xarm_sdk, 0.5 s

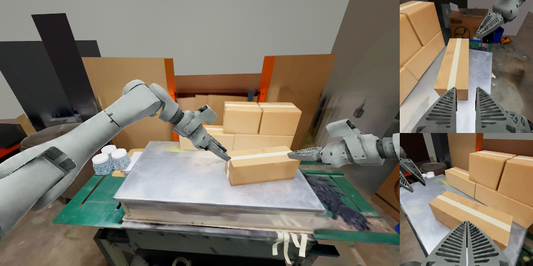R 557 -327 185, 64 51 -58, 63 -78 0, 0. L 571 -71 186, 11 -70 -71, -99 -15 0, 43. Base. Camera 60 28 576, 87 0 -50, -1 -100 -1
right.set_servo_cartesian([557.0, -327.1, 185.2, 179.8, -54.8, 38.9])
right.set_gripper_position(0)
left.set_servo_cartesian([571.4, -71.2, 186.5, -180.0, -45.1, -81.2])
left.set_gripper_position(305)
base.move(0.0, 0.0, 0.0)

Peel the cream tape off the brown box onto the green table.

right.set_servo_cartesian([556.9, -326.9, 185.0, 179.9, -54.8, 38.9])
left.set_servo_cartesian([571.4, -71.2, 186.6, -180.0, -45.1, -81.1])
left.set_gripper_position(317)
base.move(18.7, -15.9, 0.0)
